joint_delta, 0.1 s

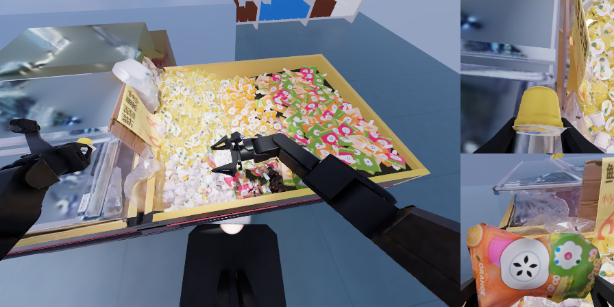R joints -30 15 48 -70 -23 63 -4, 454 80 298, -17 98 -13, 99 16 -5, 87. L joints -30 -52 13 123 53 34 -35, 437 456 382, 79 21 -58, 27 -96 3, 37. Torso joints 11. Base. Camera 216 25 747, 50 0 -87, 1 -100 1

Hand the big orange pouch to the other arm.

R529462486518518477414494 L490476549413555423508496 B500500500
